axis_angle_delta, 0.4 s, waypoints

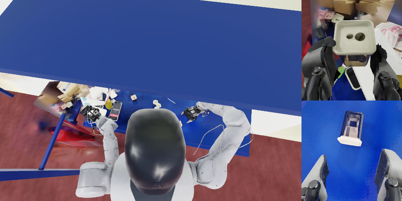R 367 -279 78, -31 62 -72, 91 40 -5, 66. L 437 432 191, 64 71 -27, 74 -67 0, 43. Camera 26 -4 1217, 41 -1 -91, -5 -100 -1

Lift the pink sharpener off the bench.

right position: -0.4 -1.5 -0.7; rotation: 0.00 -0.13 0.99 2.3; gripper: 6.6
left position: 0.0 -0.1 0.0; rotation: -0.05 -0.24 -0.97 0.1; gripper: 3.7
